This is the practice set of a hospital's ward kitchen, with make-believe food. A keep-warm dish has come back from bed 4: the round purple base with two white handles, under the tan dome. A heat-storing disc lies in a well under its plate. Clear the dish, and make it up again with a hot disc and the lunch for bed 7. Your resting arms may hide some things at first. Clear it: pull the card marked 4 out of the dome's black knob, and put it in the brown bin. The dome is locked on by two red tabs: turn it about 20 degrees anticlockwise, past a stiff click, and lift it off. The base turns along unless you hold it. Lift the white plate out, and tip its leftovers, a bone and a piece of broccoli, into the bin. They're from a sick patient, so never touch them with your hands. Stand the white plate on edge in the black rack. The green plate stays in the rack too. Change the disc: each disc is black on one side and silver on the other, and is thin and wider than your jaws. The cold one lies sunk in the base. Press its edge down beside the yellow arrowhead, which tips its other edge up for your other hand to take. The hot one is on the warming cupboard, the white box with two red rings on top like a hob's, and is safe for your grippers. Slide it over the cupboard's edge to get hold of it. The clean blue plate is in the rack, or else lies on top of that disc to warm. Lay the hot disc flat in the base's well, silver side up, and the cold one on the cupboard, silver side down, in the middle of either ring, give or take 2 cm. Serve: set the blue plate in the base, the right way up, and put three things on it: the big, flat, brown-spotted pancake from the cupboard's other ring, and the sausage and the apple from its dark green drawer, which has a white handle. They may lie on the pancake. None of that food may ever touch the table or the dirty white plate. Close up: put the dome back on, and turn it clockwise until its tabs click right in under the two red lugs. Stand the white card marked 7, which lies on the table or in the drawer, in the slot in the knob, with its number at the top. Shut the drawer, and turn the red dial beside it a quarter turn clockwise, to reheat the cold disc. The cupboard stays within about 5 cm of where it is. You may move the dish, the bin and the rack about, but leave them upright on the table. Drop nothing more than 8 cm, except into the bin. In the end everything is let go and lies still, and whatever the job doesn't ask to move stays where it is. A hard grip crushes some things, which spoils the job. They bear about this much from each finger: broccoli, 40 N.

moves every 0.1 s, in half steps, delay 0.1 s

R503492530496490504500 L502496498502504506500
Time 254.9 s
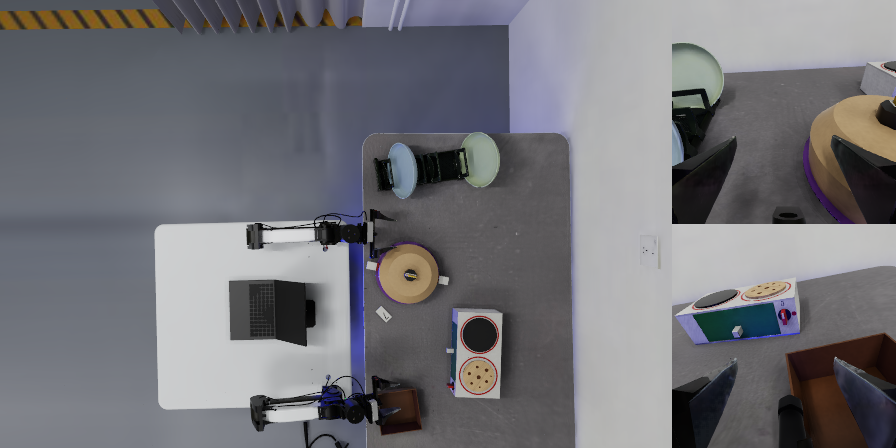C589 R552975106596524514510520403089 L548971247597523500500502400088

R505486560490478506500 L502490498503510512500
R506478542492484500500 L502490496504510510500
R508470540492486498500 L500494492504510510500
R507472558490480502500 L500494492503510512500
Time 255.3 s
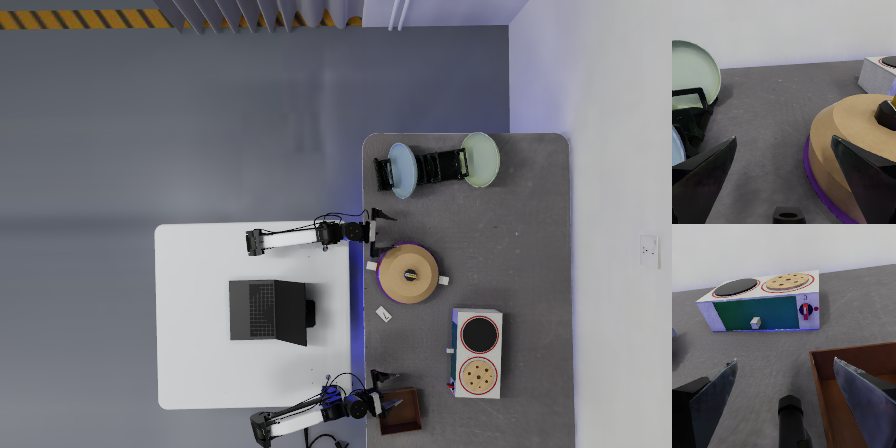C589 R552975114593529524520517403089 L549969247596529497496503400088

R507470564490478502500 L502492494505510512500
R509468562490480502467 L502492494505512514500
R509468566488478503467 L502492494505512514500
R507468566490478502480 L502492494505514514500
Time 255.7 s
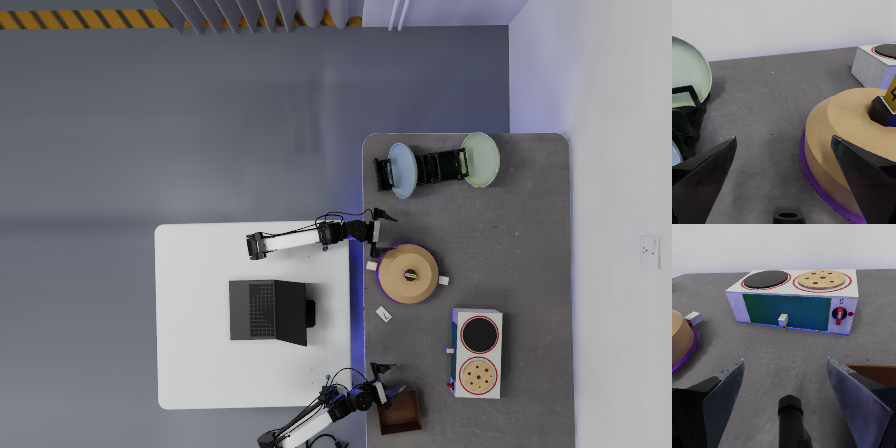C589 R553971126587535535534511406067 L549968246593537493491504401088

R507468566490478502500 L500492494505514514500
R509470570488478503500 L500492492505514514500
R509470568488478503500 L500492492505512514500
R507474568488476503500 L500494494503512516500
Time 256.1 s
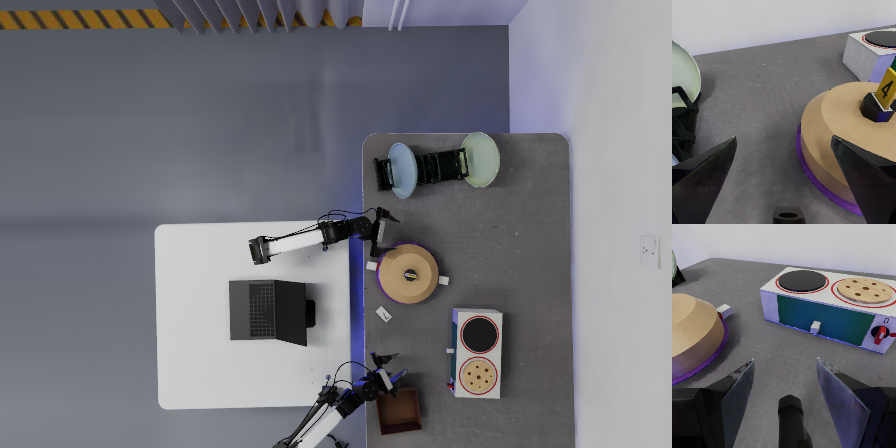C589 R555965141578541546549505413056 L549965245587547487482506402088

R505476572488474505500 L500492496503512516500
R503476572490474506500 L500494494503514514500
R501476572488474505500 L500494492505514514500
R501478574488472505500 L500492492505514516500
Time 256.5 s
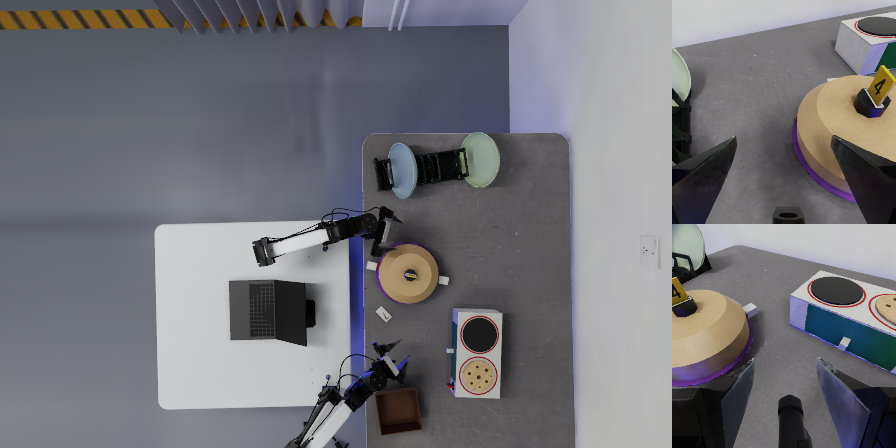C589 R556961154569548554561501421056 L550963245581555483475506403088

R501480570488474505500 L500492494505512514500
R501482570488474507500 L500492494503514516475
R501482572488472507500 L500492494503514516475
R499484566488474507500 L498492492503514514488
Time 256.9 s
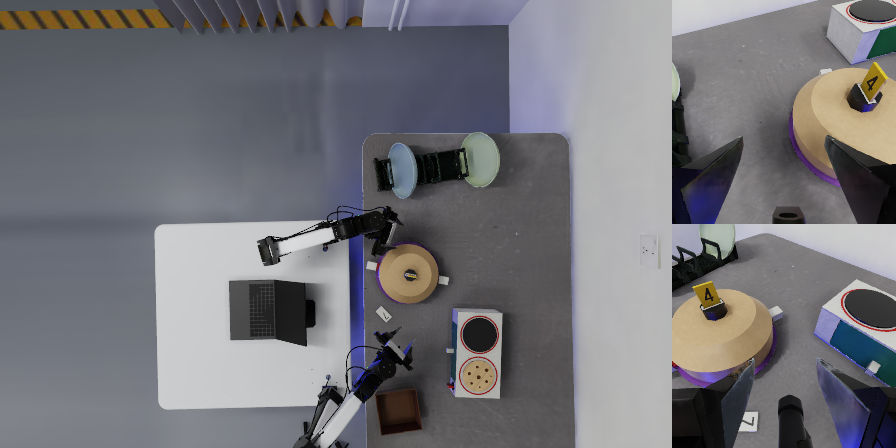C589 R557957166559554560572499430056 L550961245575563479469506405070

R499486566488472507500 L498494492503514516500
R499486572486470507500 L498492492503514518500
R497490560488474505500 L498494494503512514500
R495494560486470507500 L498492494503514516500
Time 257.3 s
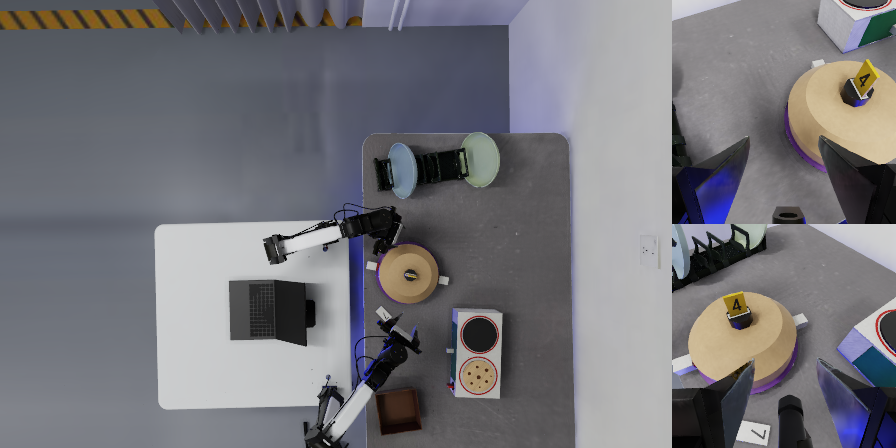C589 R558954180544562564584497445056 L550959244566571476462504408064

R499492568486468507500 L498490494505514518500
R496496554490474508500 L498494494503512514500
R494502546488476507500 L496498496503512514500
R496502546488476507500 L498496496503512514500
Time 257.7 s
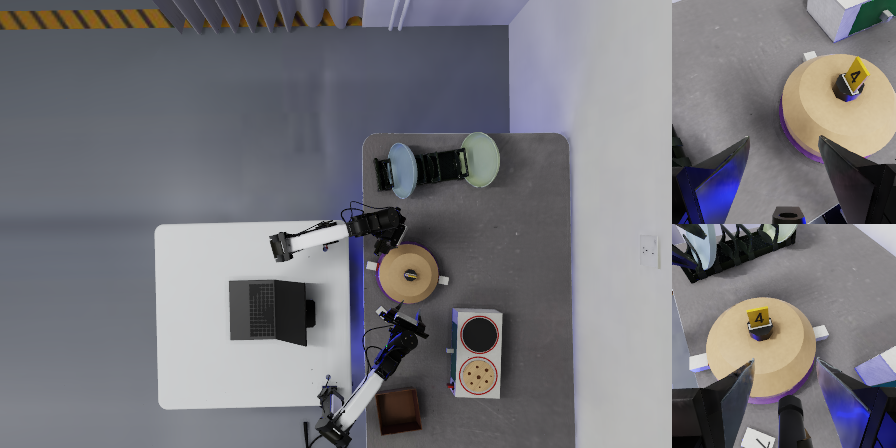C589 R559952190532569565591497459056 L550957244557577473455502411064

R494504546490474508500 L498494496503510514500
R493506530492480506500 L496498496504508510500
R495506526492484506500 L496498496504508508500
R495506526494484504500 L498498498502508508500
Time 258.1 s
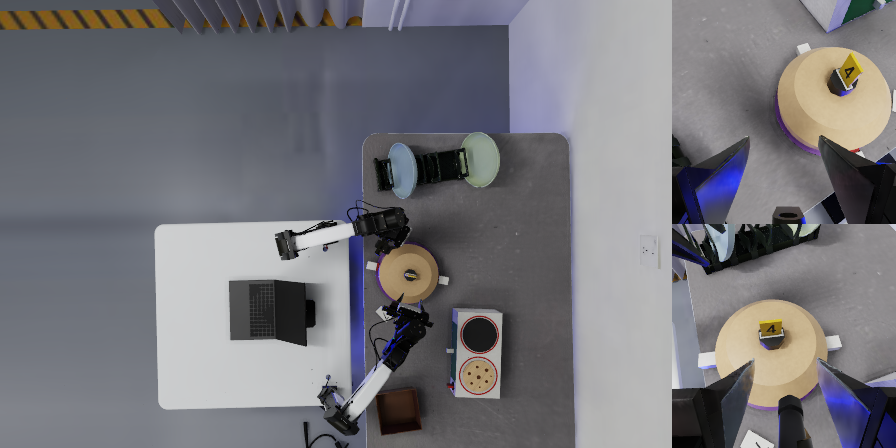C589 R560952196522573565595498470056 L550956243551581472450501413064

R495508524494486504500 L500498498502506508500
R495508520494486506500 L498498496502506508500
R495506520496488506500 L498498498502506508500
R493506520496488506500 L498498498502506506500
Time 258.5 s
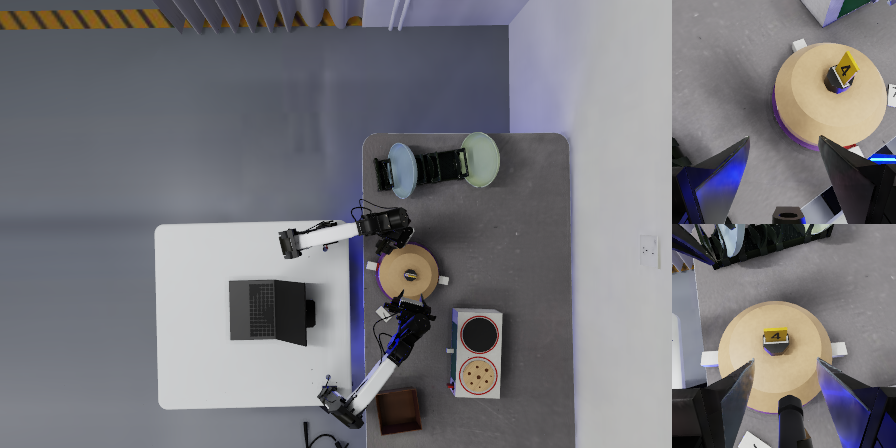C589 R560953199517575564597499476056 L550955243547583471448500414064

R495506520496488504500 L498500498502506506500
R493506516496490504500 L498500498500504506500
R494506510498492504500
R494506506
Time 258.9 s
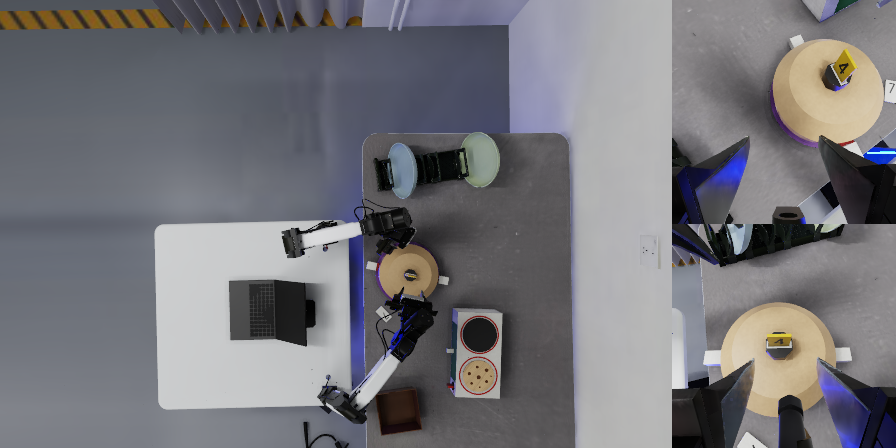C589 R560953202513577563598500481056 L550955243543585471447498415064

R496506504
R498506504
R496506506
R498504504
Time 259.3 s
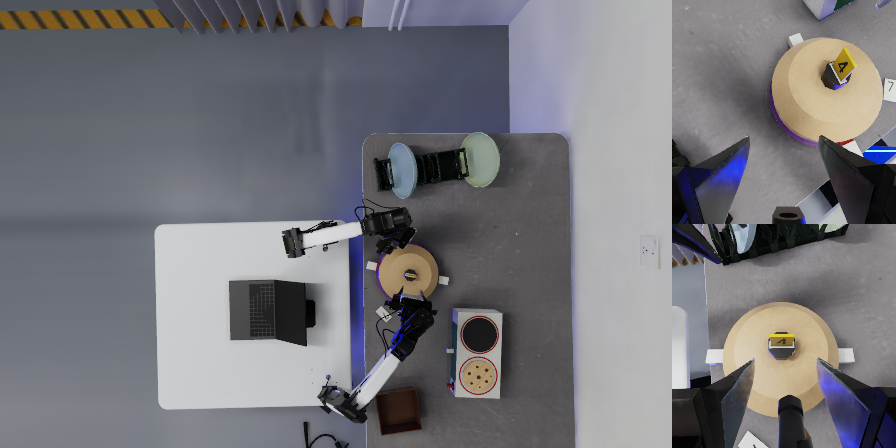C589 R560953202511577563598500482056 L550955243543586471446498416064

hold
hold
hold
hold
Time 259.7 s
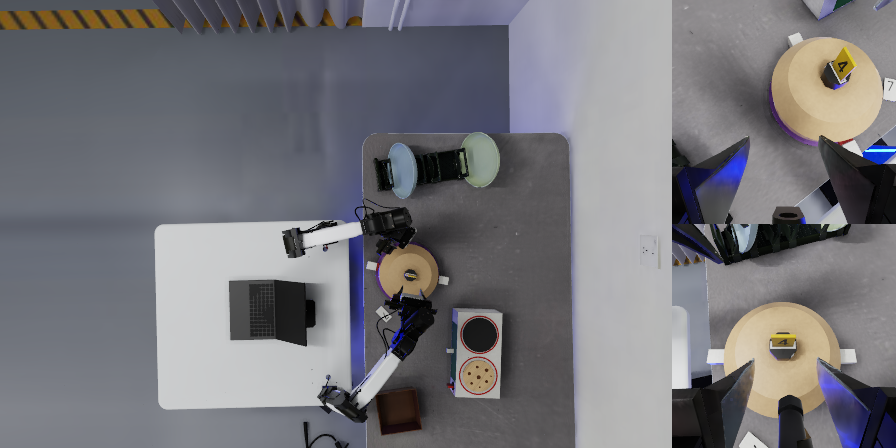C589 R559954202511577563598501482056 L550955243543586471446498416064

R503518518
R505532532
R505534532
R507524526
R509520522
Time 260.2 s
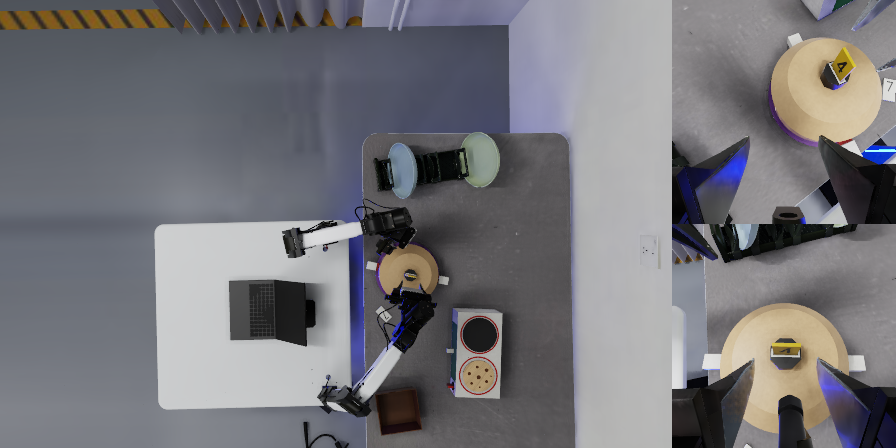C589 R560959207509577563599501484056 L550955243543585470446498416064

R507520520
R505514518
R505506512
R508506510
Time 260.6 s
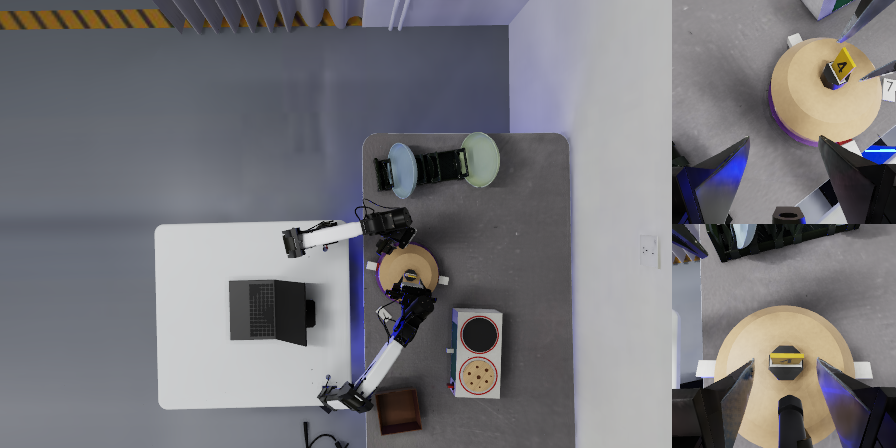C589 R560963210509577563599501484056 L550955243543585470446498416064

R508508510
R506512510
R505512512
R506510510
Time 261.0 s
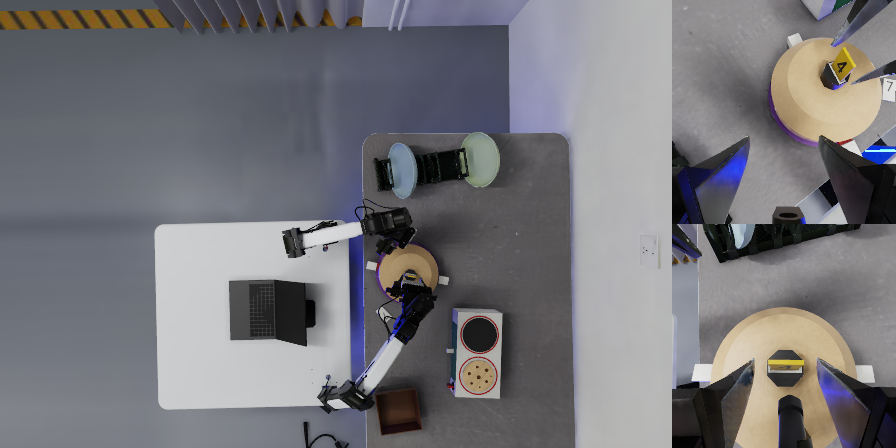C589 R561964212509577563599501484056 L550955243543585470446498416064

R504506506500504498460
R504500502500504498460
R504500502500502498460
R502500500500502498471
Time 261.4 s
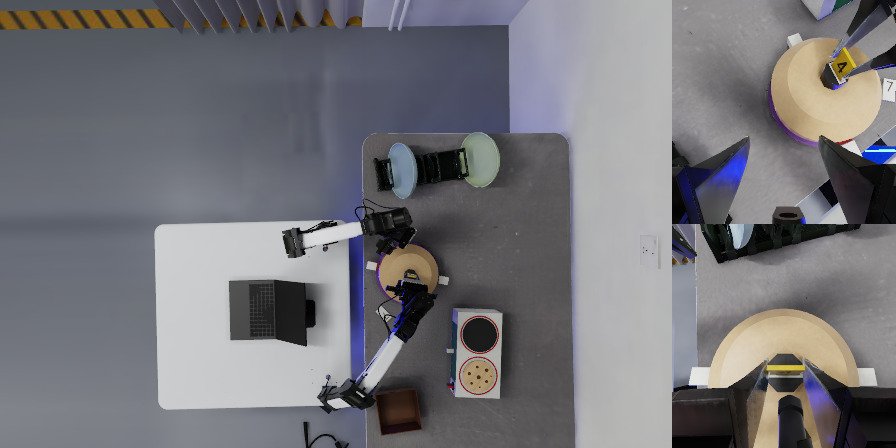C589 R561965213510577563599501483030 L550955243543585470446498416064

R502500500500502498471
R502500500500502498471
hold
hold
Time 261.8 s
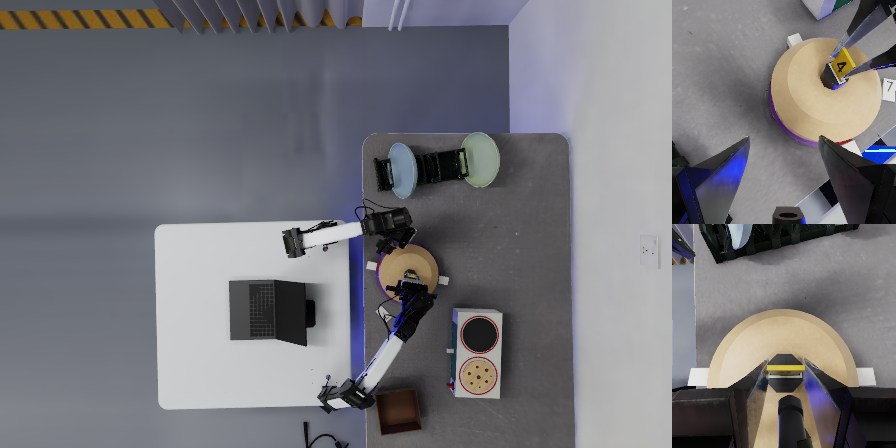C589 R561965213511577563599501483030 L550955243543585470446498416064

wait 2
R502478500 L502502490502504500500
R502456500 L505504482504506502500
R499450472494496500490 L509506480506506504500
R494460444488492501490 L509506482508504504500
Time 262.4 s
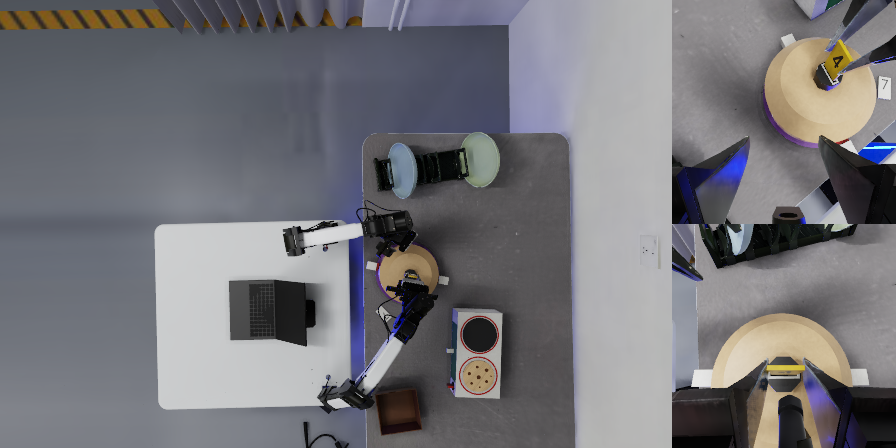C589 R561959212512577563598499483030 L551955239540586469442498419064

R492482450488492503490 L506504490506502502500
R490492450492492504490 L506502494504500502500
R485502437490490504490 L506502492504502502500
R485502423488488503490 L506504490506502502500
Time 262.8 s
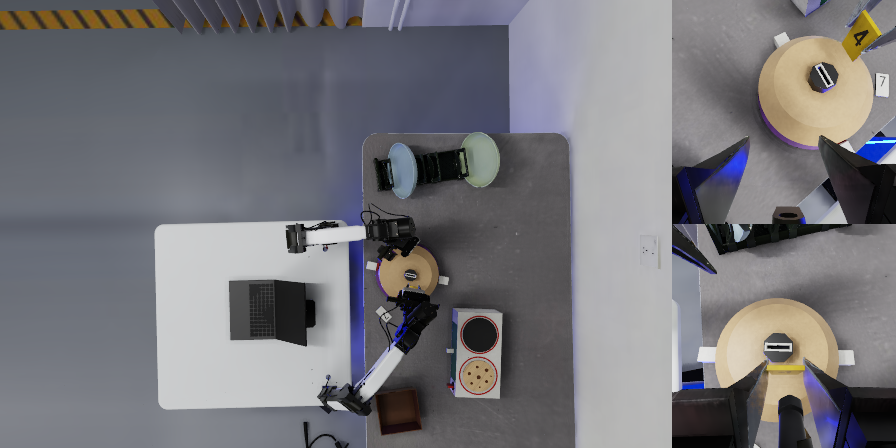C589 R561957201509582557599499486030 L551956236537588470439498421064

R487506421490488502490 L507504488506504504500
R485510423492488504490 L509504486506504504500
R485510423492490504490 L507504484506504504500
R485510423492490504490 L507504484506504504500
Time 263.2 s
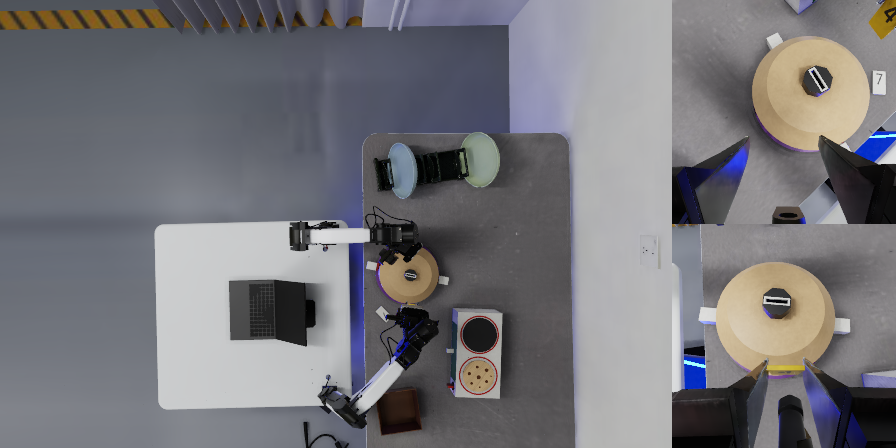C589 R560958187508585552599498490030 L552956233534589470436499423064

R483512425492490504490 L507504484506504504500
R483512425494490504490 L505506484506502504500
R483512425494490504490 L505506484506502504500
R483514425494490504490 L507506484506504504500
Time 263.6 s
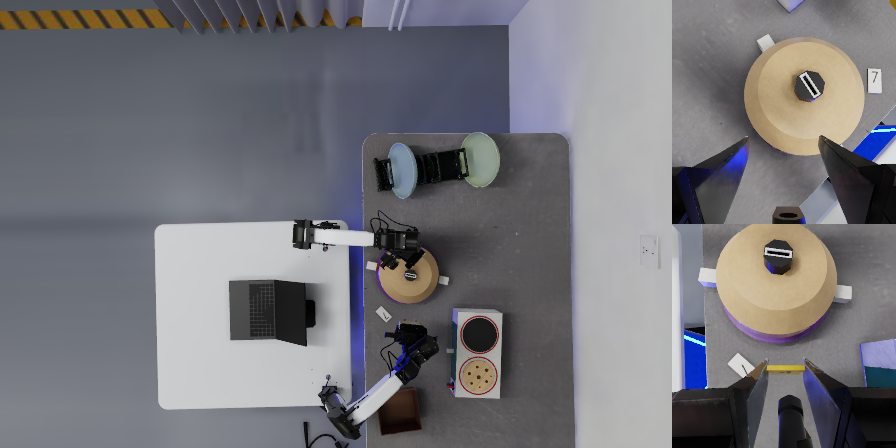C589 R559960172506588548600497493030 L553957229531591471433499426064

R483514427494488506490 L507504486506504504500
R483516427494490506490 L507504486508504504500
R481516427496490506490 L507506486508504504500
R481516427496490504490 L507508486506504504500
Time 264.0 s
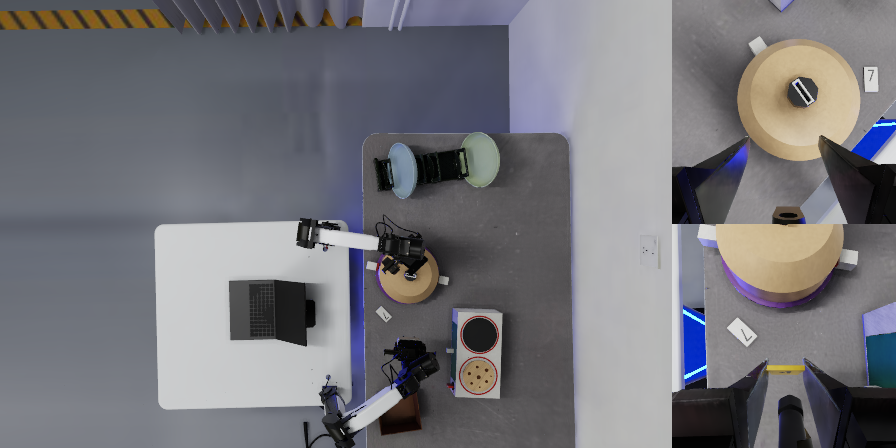C589 R558963156504590543600497497030 L555958225527592473429500429064

R481516429496490504490 L507508486506504504500
R481516431496490504490 L507506486506504504500
R481516429496490506490 L505506486506504504500
R481518429496490506490 L505506486506504504500
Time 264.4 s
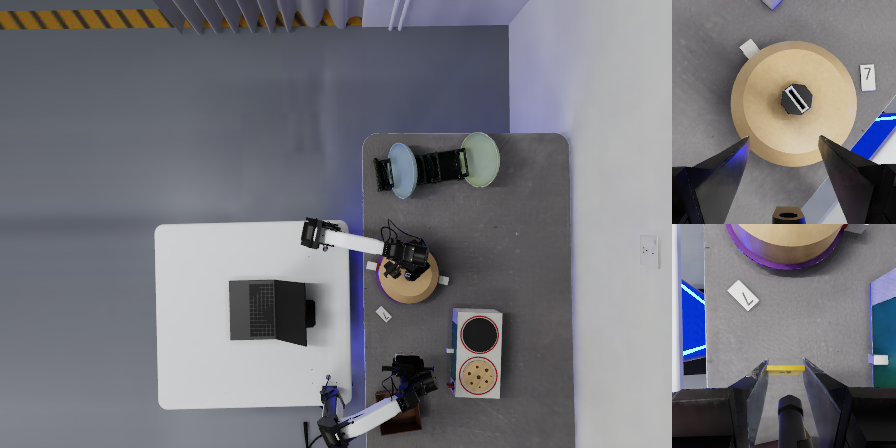C589 R557967141503592538600497500030 L556959222523594474426499433064

R479518431496490506490 L507508486508504504500
R479518433496488506490 L507508486508504504500
R481520431496490504490 L505510488506504504500
R481522429494490504490 L504510490506504504500
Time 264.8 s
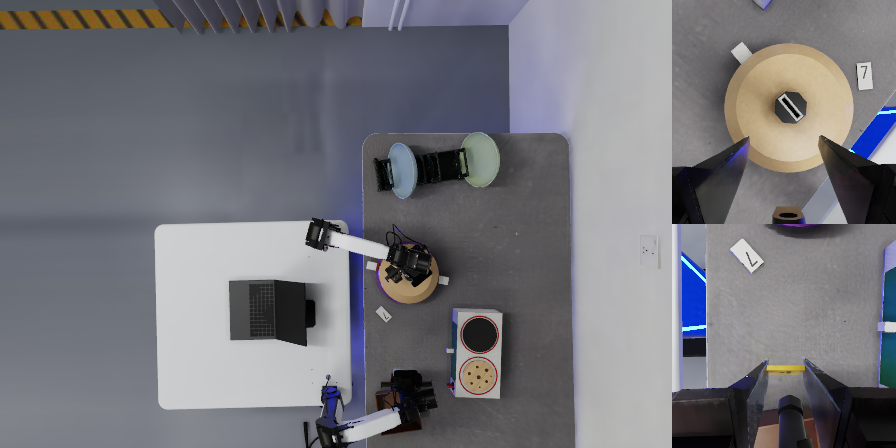C589 R556971127501594535600498504030 L557960218520595475423499436064

R481522429494490504490 L506510492506504504500
R481524431494490506490 L506512492508504504500
R481526431494488506490 L504512492508506504500
R481526433494488506490 L504512492508506504500
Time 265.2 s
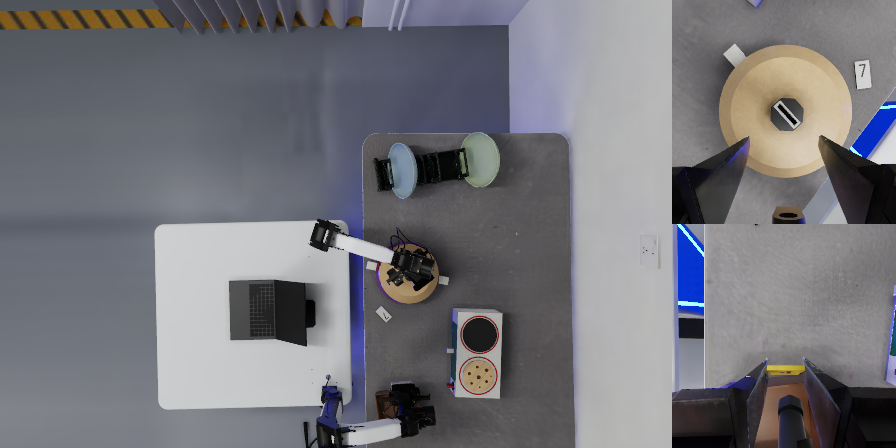C589 R555976113499596529600498508030 L558961216516596477421499439064

R482514461496492504490 L502508496506504502500
R483514467498492504490 L502508496506504502500
R485518465498492504490 L504508496506504502500
R486520461496492504490 L504510496506504502500
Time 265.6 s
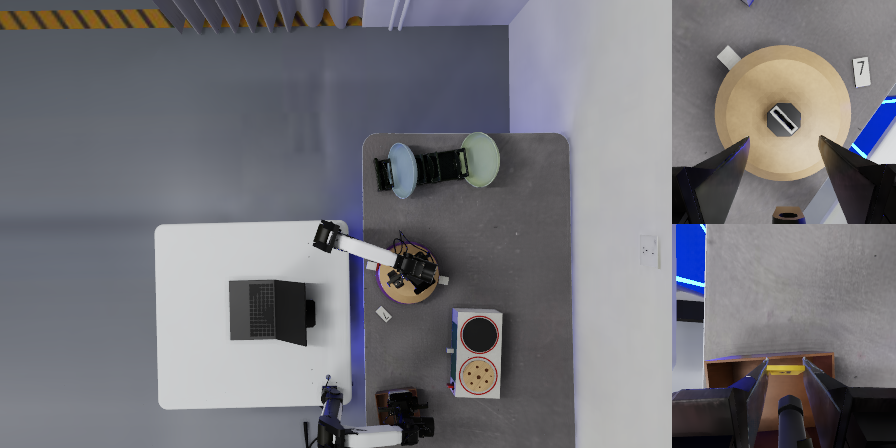C589 R554980104498597525599499512030 L558963214514597479419498441064

R487516471498494504490 L502510496
R487512479498494504490 L502508498504502502500
R486506489500496504490 L504506500
R486506491502496504490 L502504502
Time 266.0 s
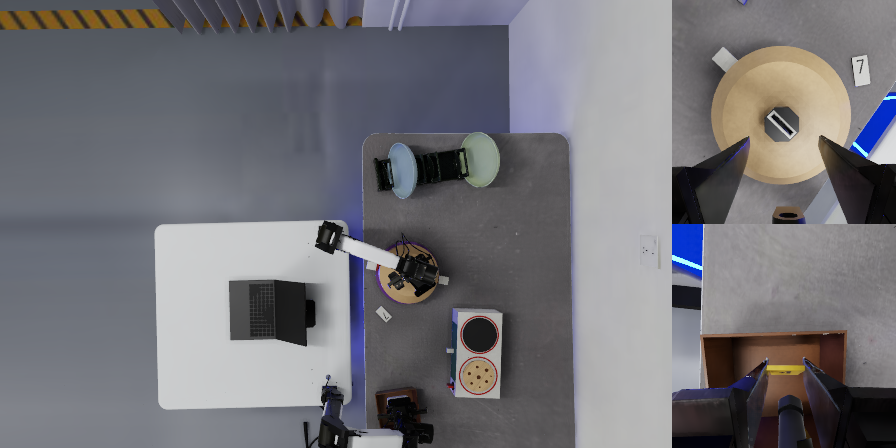C589 R554982098498598521599499515030 L558964213512597479418498443064

R488506491502496506490 L502502502
R488508491500496506490 L500502504
R488506493 L500504504
R488506493 L500504502
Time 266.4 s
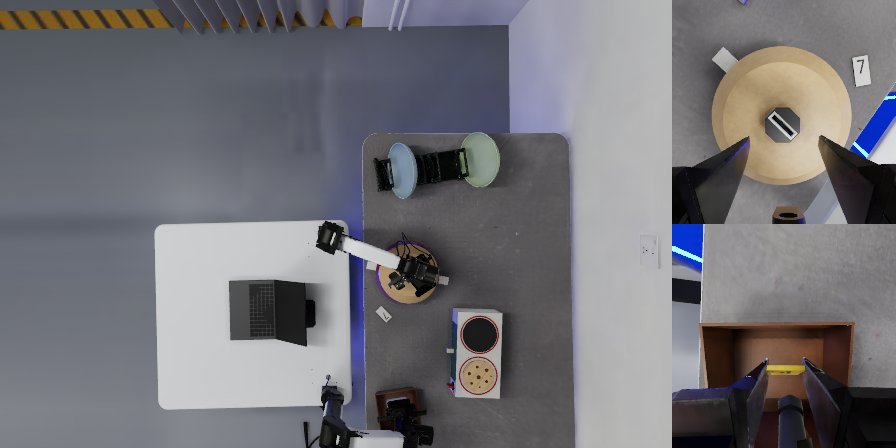C589 R554984096497598520599500516030 L558964213512597480418498443064

R486508493502498504490
R488504497502498504531
R488500503502498504531
R488498505504498504525
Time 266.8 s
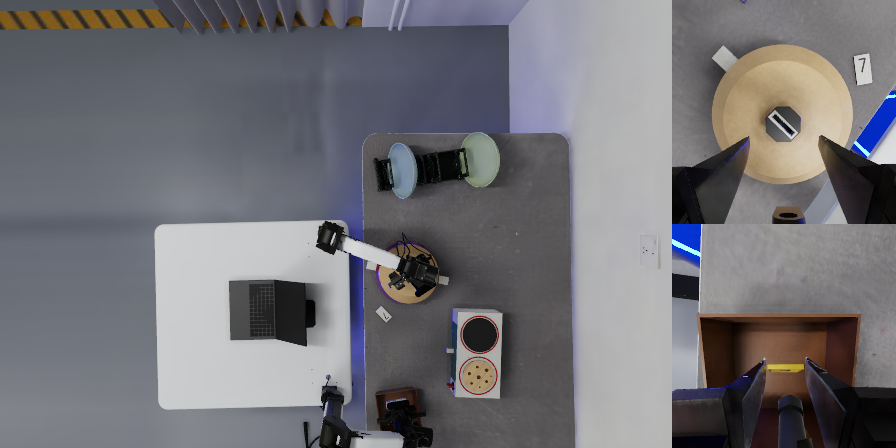C589 R553985094497598518599500517053 L558964213512597480418499443064

R488498505504498504507
R488498507504498504500
R488498507504500506500
R490498506
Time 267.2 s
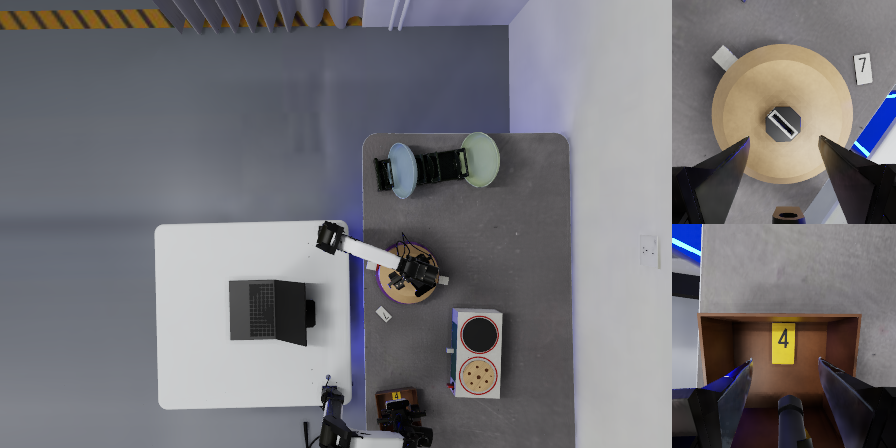C589 R553985094496598519599501517060 L558964213512597480418498443064

R494498506
R500498504
hold
hold
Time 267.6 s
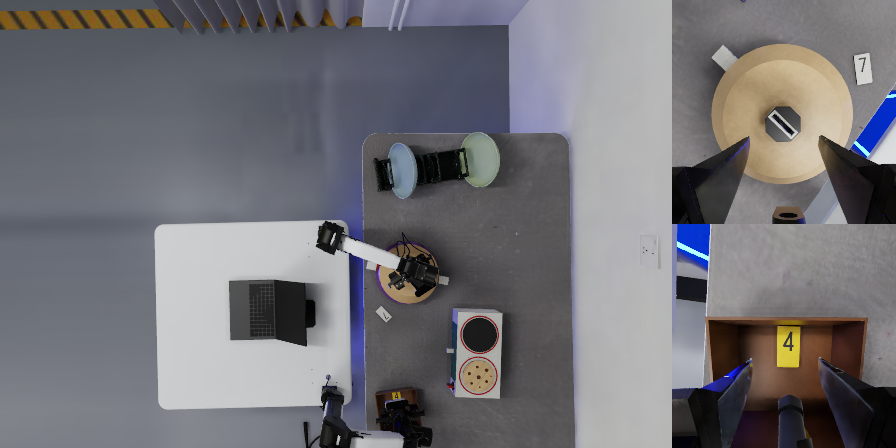C589 R552985095495598520598502517060 L558964213512597480418499443064

hold
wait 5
R498520508 L502510498
R497540518 L504520496
R497542526 L506524494
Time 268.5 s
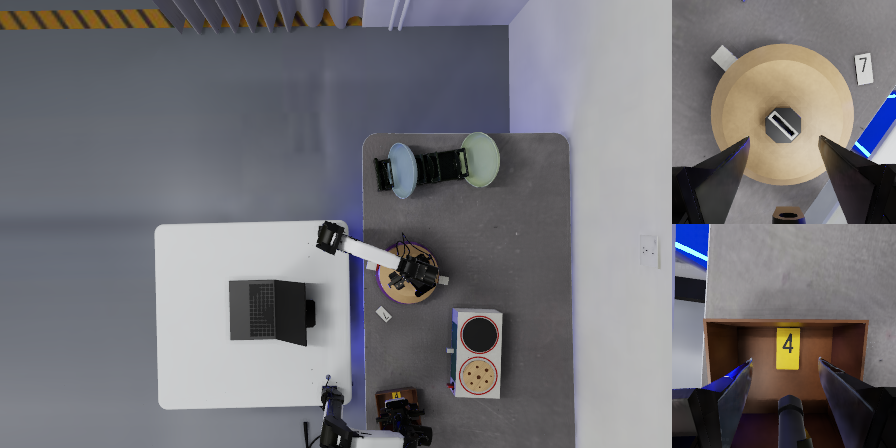C589 R551988096494598520598503518060 L559966213512597481418498443064

R499532530 L508524492
R494518540 L506520492
R488510548 L506516494
R482504553 L504514496
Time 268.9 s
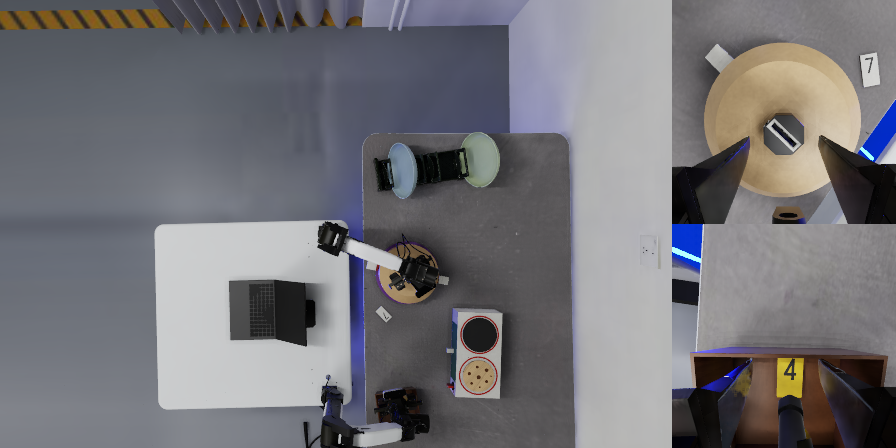C589 R550992103495598519598502518060 L560970212512597481418498443064

R475504561 L504516496
R471502563 L504516496
R471502563 L504514496
R476502557 L502512496
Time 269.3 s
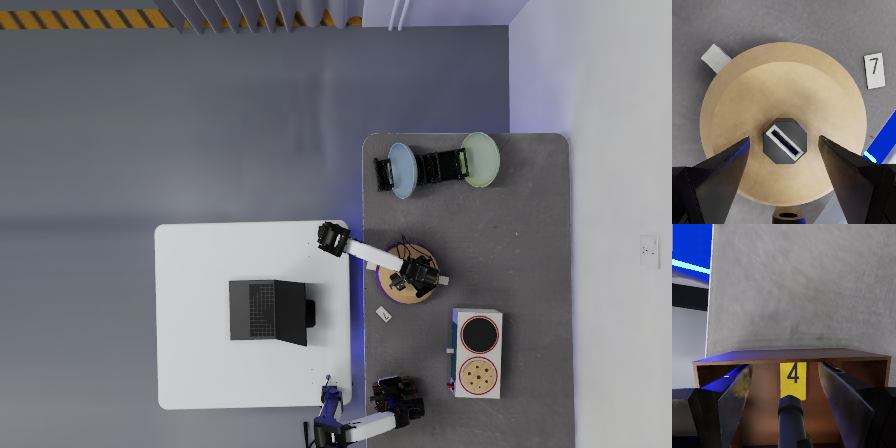C589 R546992112495598518598501519060 L560973211512597481418498443064

R478502551 L502512496
R487502531 L502508498500502500460
R493502516 L502502500500502500460
R498502508 L502500500500502500460
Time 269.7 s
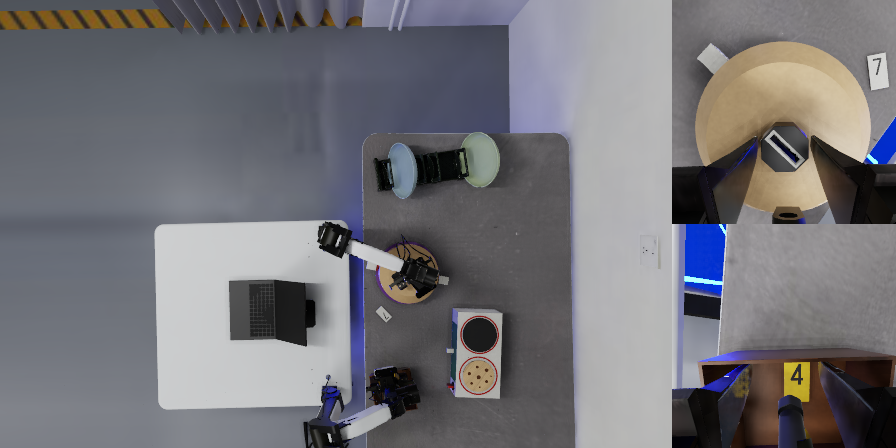C589 R543992119495598518598502518060 L560975211512597481418498443045

R498502508 L502500500500500500460
R498502506 L502498500500500498460
R500500506 L502498500500500500460
R500500504
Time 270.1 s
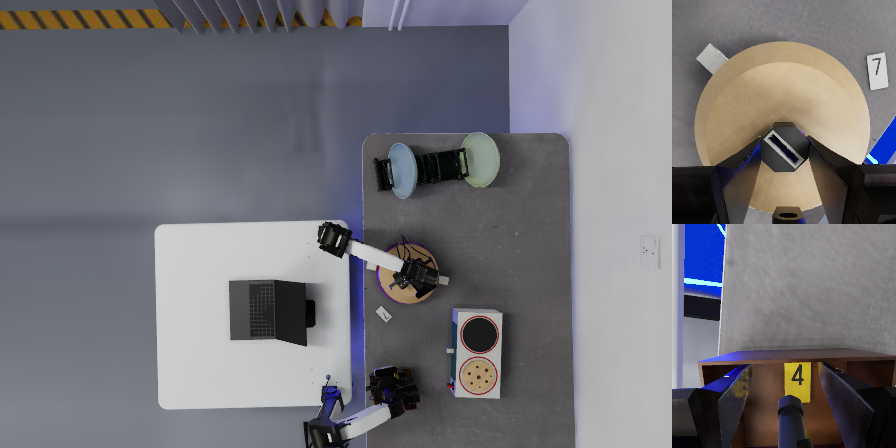C589 R543993119495598518599502517060 L560975211511597480418498443040

hold
R500482500
R500468496
R502462492
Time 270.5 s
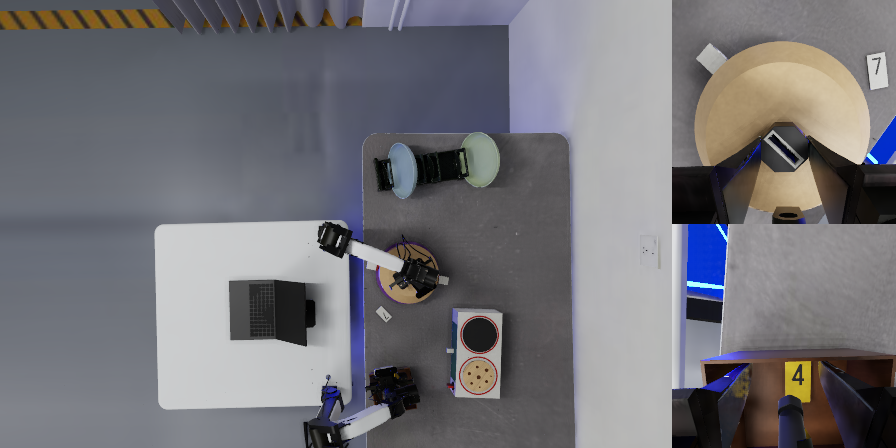C589 R543990120495598521599502517060 L560975211511597481418498443040

R500476490
R501482486
R503482484494500498500
R505480484494500498500
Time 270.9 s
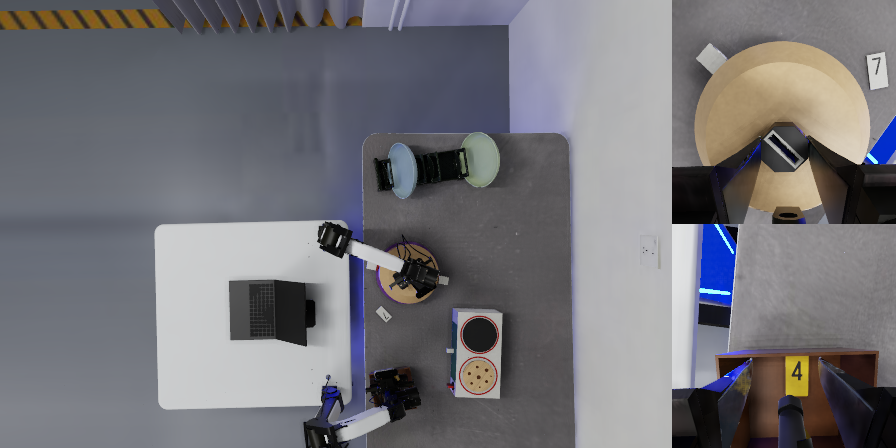C589 R543986121494597522599502517060 L560975211511597481418498443040

R505482484492498498500
R503484484492498498500
R503484482492500498500
R505484482492500498500
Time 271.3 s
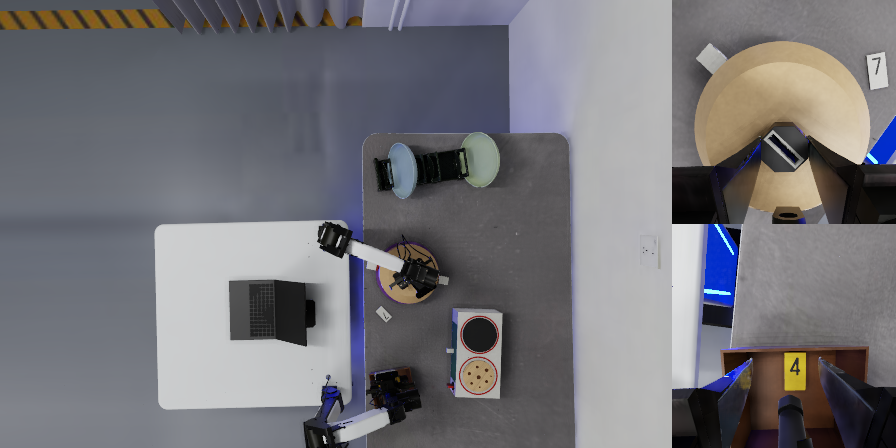C589 R543983120494597523598502517060 L560975211511597481418498443040

R505490484492500498500
R503496486492500498500
R503500486492500498500
R505500486492500498500
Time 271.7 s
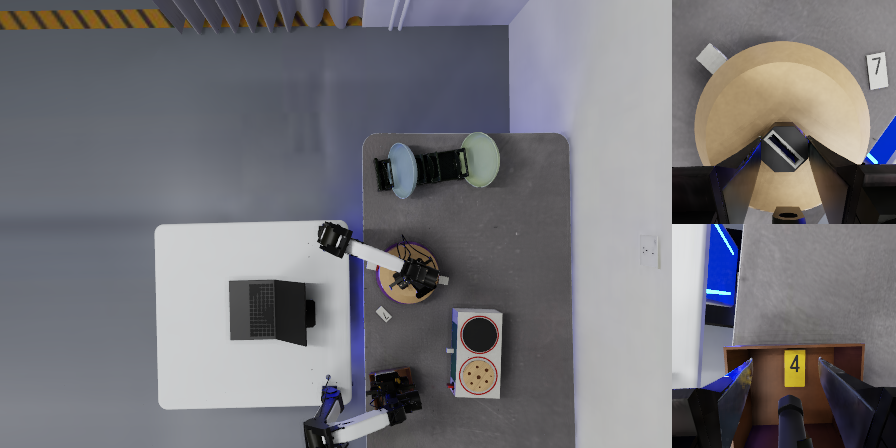C589 R543981120494597523599502517060 L560975211511597481418498443040

R505500484492500500500
R505500484492500498500
R503500488494500498500
R502500492
R502500494
